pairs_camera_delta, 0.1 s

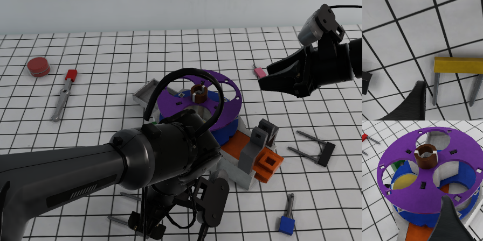R 152 -75 561, -78 11 61, 47 -55 70, 42. L -44 146 552, -22 55 81, -33 74 -59, 81. Camera 581, -2 -63 -77

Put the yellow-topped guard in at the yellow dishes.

R: position x=+0 y=+0 z=+0 rotation rx=+0.0 ry=+0.1 rz=+0.0 | L: position x=-2 y=+4 z=+7 rotation rx=-0.1 ry=+0.1 rz=+0.1 grip=+1
